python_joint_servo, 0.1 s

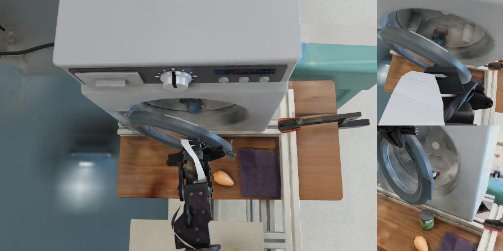R joints 9 -27 30 3 55 -4, 260 51 311, 51 10 -85, 20 -98 1, 4. Camera 168 -4 927, 21 11 -97, 4 -99 -10
arm.servo_j([0.150, -0.468, 0.521, 0.049, 0.956, -0.066])
arm.gripper.move(0.004)

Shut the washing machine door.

arm.servo_j([0.095, -0.411, 0.522, 0.067, 0.843, -0.062])
arm.gripper.move(0.003)
